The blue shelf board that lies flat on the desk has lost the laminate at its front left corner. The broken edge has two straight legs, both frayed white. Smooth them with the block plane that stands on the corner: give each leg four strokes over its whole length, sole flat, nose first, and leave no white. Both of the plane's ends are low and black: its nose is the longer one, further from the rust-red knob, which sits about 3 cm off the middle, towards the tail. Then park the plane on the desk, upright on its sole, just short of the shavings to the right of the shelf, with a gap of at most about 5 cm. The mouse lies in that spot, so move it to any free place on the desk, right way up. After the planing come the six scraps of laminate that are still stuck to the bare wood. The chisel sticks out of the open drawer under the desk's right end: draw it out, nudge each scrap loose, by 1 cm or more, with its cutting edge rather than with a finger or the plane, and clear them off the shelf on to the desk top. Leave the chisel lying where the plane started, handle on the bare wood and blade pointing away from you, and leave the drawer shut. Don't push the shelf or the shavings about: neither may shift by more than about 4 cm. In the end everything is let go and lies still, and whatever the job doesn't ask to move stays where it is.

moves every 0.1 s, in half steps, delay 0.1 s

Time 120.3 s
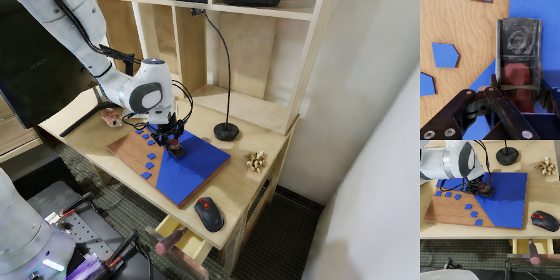C541 R459644407502600501575498566047e410494343

R501496496
R500494497
R499494499
R497494500
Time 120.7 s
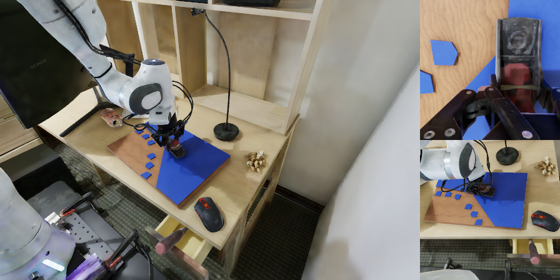C541 R460644406503600502575497566047e410494342

R496496501
R496498501
hold
hold
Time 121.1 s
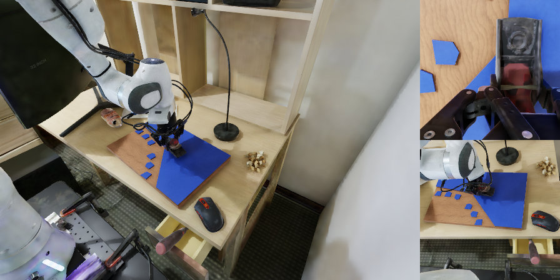C541 R459643406503600502575496566047e410494342

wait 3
R500508500
R499514501
R497518503
R496522507
R494524514
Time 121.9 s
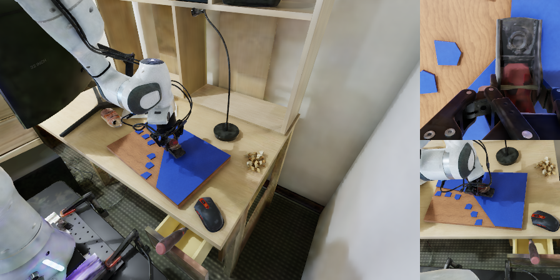C541 R458643406503600502575497566047e410494342

R493526518
R487524527
R483522534
R480520539
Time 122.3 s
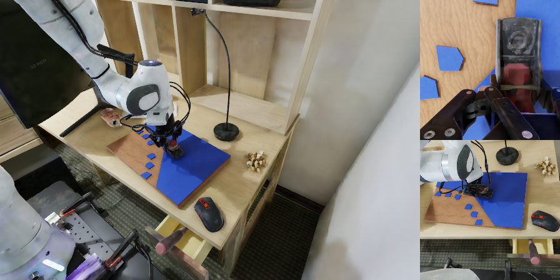C541 R456645407503600502574497567047e409494343

R480518545
R478518546
R479518548
R478518546500506500490
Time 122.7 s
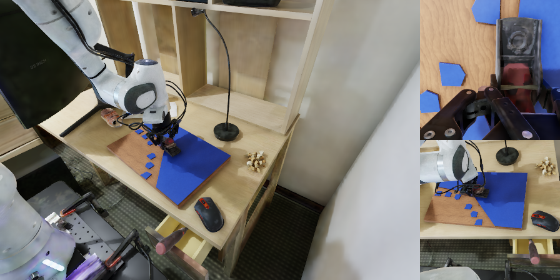C541 R453645411503600502573496568047e408495345

R478516546499506501490
R478516546499506501490
R478516546499506501490
R477516545497506500490
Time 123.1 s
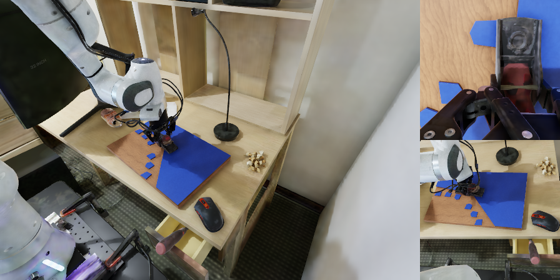C541 R449645416503600503573496568047e407496347

R475516543496506501490
R474516542496506501490
R475516541496504501490
R477516539496504501490
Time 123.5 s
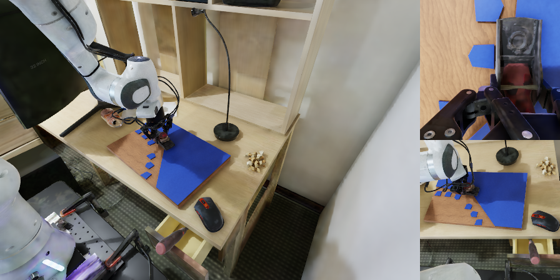C541 R445645421503600504574495567047e405497349

R477514539494504503490
R477514539494506503490
R475514541494506503490
R475516541496506501490
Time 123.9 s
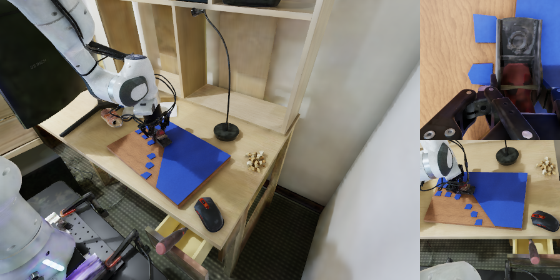C541 R442645425503600504574495568047e404497350

R473516541496504501490
R474518539496504501490
R474516539493504501490
R474516539493506501490
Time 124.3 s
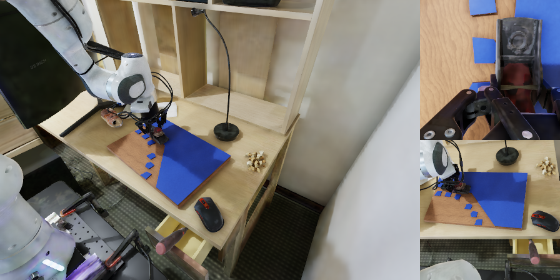C541 R438645430503600505573495568047e402498352

R475516541493506501490
R475516541494506500490
R477516539494504500490
R477516539494504500490
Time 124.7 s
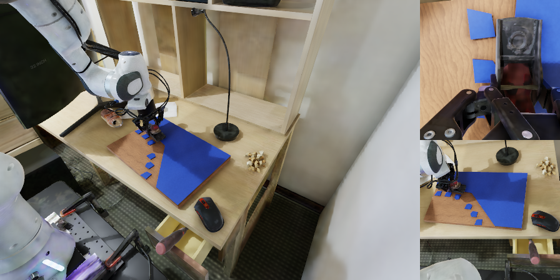C541 R434645434503600504574495567047e401500354

R478516538494504500490
R477516539494504500490
R475518538494504500490
R475518538494504500490
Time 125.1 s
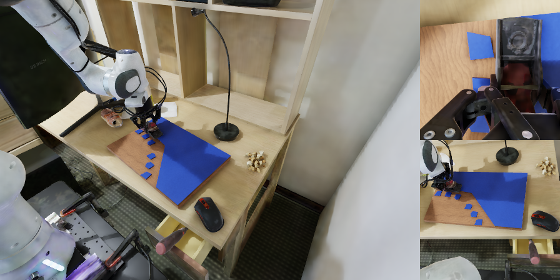C541 R429645439503600504574495568047e399501356

R475518538494504500490
R475518538494506500490
R477516539494506500490
R477516539494504500490
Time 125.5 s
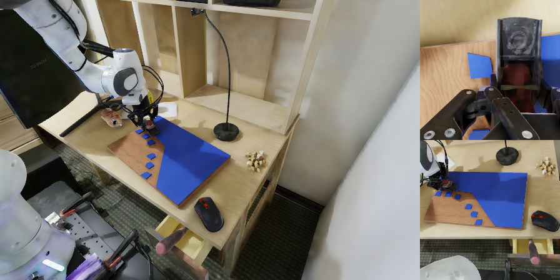C541 R426645443503600505574495567047e398502358

R477516539494504500490
R475518538494504500490
R475518538494504500490
R481518532493504498490
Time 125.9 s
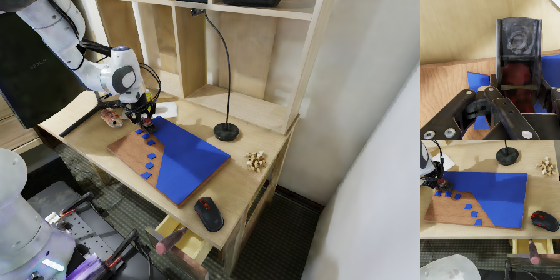C541 R422645448502600505574495568047e396504360

R487518527493506498490
R494500517493506498490
R500482511493504498490
R526476489493492498490
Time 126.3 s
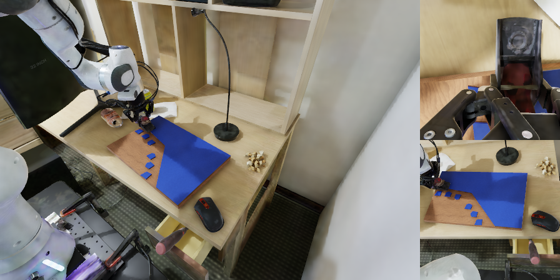C541 R419645451502600504574496567047e396505361

R550472465493482498490
R566474447493472498490
R577474430493466498490
R578474422494462500490
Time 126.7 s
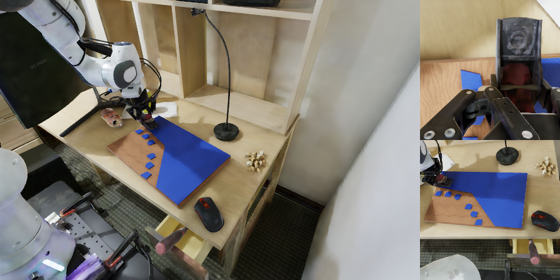C541 R425642449503600504568495573047e397503359

R569474422494462500490
R566478422494460500490
R565484423497460500490
R559490429497462500490
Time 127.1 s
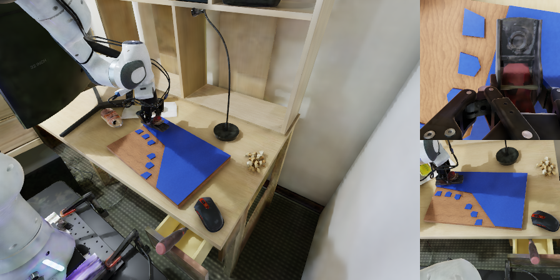C541 R438638438502600503552497585047e403499352

R563494430497460500490
R566496433499458499490
R563498439499460499490
R566498436499460499490
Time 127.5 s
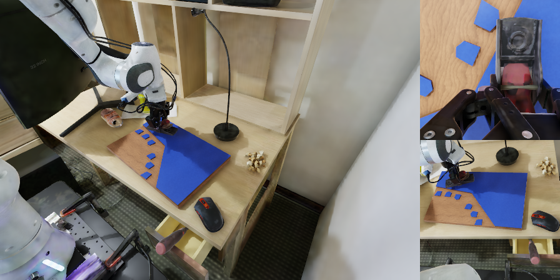C541 R449638428501600502535498594047e407496348

R567496435499460499490
R565496440500462497490
R567494437501460499490
R567494437501458499490
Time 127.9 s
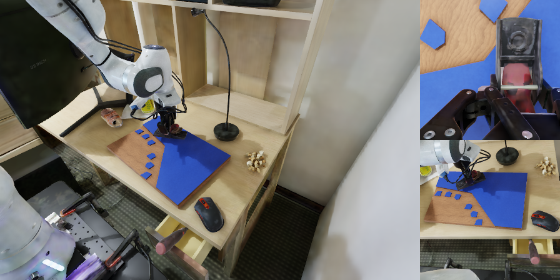C541 R458638420501600501520498598047e410495344

R565496440499460499490
R567496440499460499490
R569496439499460499490
R565496440499462499490
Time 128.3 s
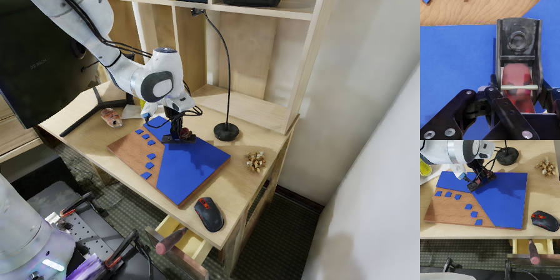C541 R469637410501600502498498600047e414494340

R566496439499460499490
R567496437500460500490
R565496440500460500490
R566496439500460500490
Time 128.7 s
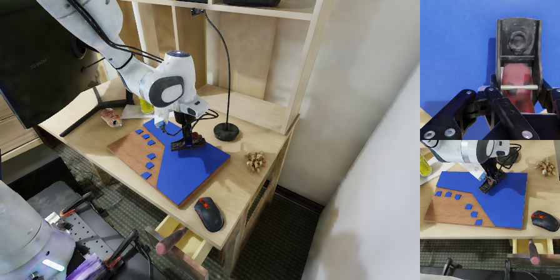C541 R480637401501600502479498598047e418494337

R566496439499460501490
R563494444499462501490
R566494444499462501490
R569494444499460501490
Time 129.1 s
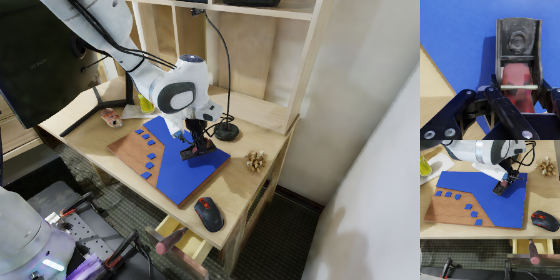C541 R490637391501600502461499592047e421494334

R569494447497462503490
R570496446497462503490
R571498447497462503490
R570502452497464503490
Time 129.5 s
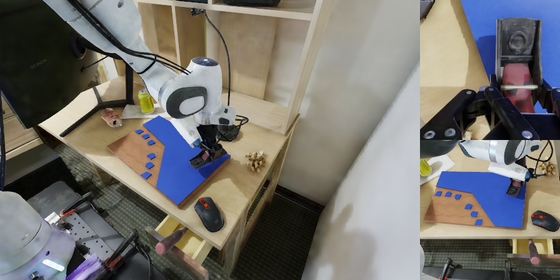C541 R498635384502600502447499585047e424494331

R551506467496472504490
R547512474496476504490
R541518479496478504490
R540520481496480504490
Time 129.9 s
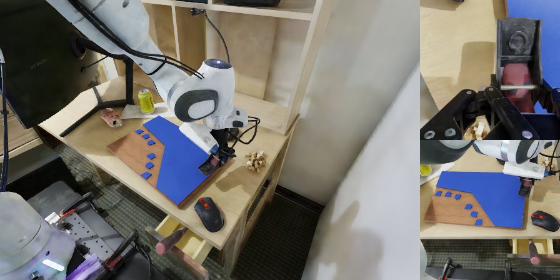C541 R505634377502600503436499577047e426494329

R538520482496482504490
R537518484496484504490
R533516488497486503490
R530516488497488503490
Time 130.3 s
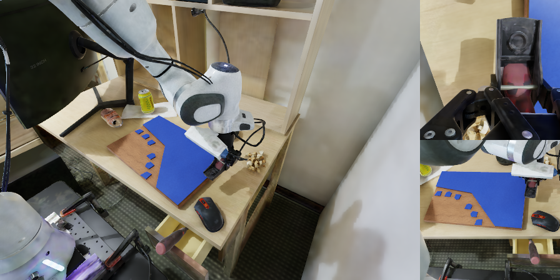C541 R509636374501600502430499572047e429495328

R528516489497490503490
R528516489497490503490
R527516490497490503490
R523514495497492503490
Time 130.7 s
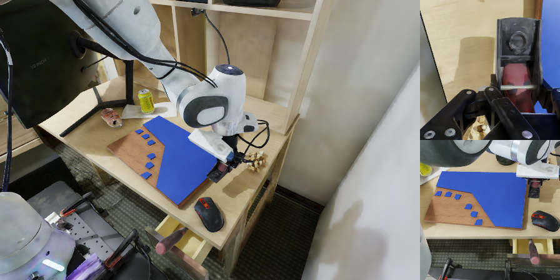C541 R511636372502600502427499568047e430496328

R517512497497494503490
R514512500497496503490
R513510502
R513510499
